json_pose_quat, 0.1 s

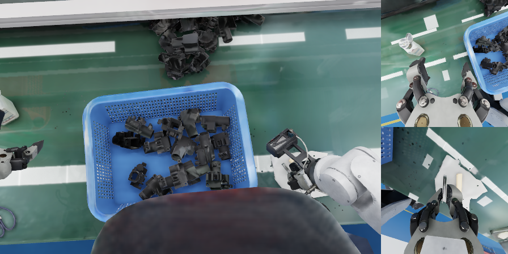R 278 -257 46, 13 20 -97, 57 -81 -9, 9. L 363 363 216, 64 -18 -75, -27 -96 0, 82. Camera 178 8 1004, 24 -1 -97, -5 -100 0
{"right": {"position": [0.278, -0.257, 0.046], "rotation": [0.078, -0.948, -0.294, -0.092], "gripper": 0.009}, "left": {"position": [0.363, 0.363, 0.216], "rotation": [0.049, 0.926, -0.129, 0.351], "gripper": 0.082}}

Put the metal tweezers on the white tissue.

{"right": {"position": [0.281, -0.258, 0.022], "rotation": [0.075, -0.949, -0.295, -0.080], "gripper": 0.000}, "left": {"position": [0.364, 0.363, 0.216], "gripper": 0.083}}
